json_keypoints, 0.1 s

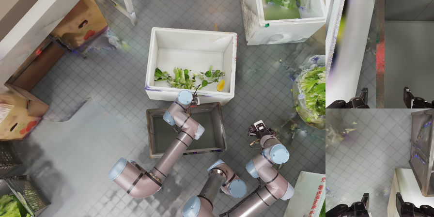R 371 -346 432, 48 -2 -88, 2 100 -1, 48. L 506 64 285, -1 1 -100, -99 -11 1, 62. Camera 259 113 1722, 17 6 -98, 1 -100 -6
{"right": {"points": [313.3, -344.3, 537.6, 370.1, -380.3, 432.6, 371.4, -312.6, 432.0]}, "left": {"points": [507.3, 62.7, 405.2, 465.1, 59.2, 285.7, 546.5, 68.2, 284.8]}}

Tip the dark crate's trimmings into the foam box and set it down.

{"right": {"points": [313.3, -344.5, 537.4, 370.2, -380.4, 432.4, 371.4, -312.7, 431.8]}, "left": {"points": [464.3, 59.0, 479.9, 422.6, 55.3, 360.3, 503.7, 64.2, 359.6]}}
